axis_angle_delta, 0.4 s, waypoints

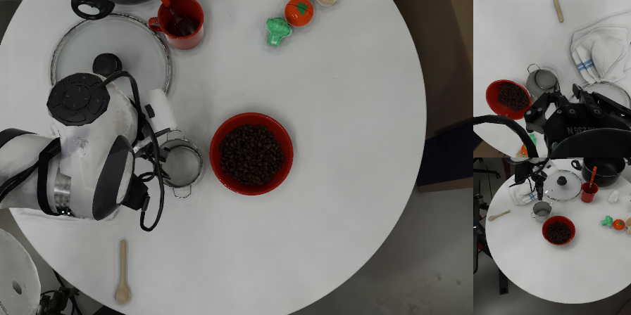R 538 0 97, -4 -5 -100, 6 100 -6, 35. Camera 478 -192 979, 12 3 -99, 30 -95 1

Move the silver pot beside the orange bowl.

position: 0.1 -0.1 0.5; rotation: 0.35 -0.73 -0.59 3.1; gripper: 3.4
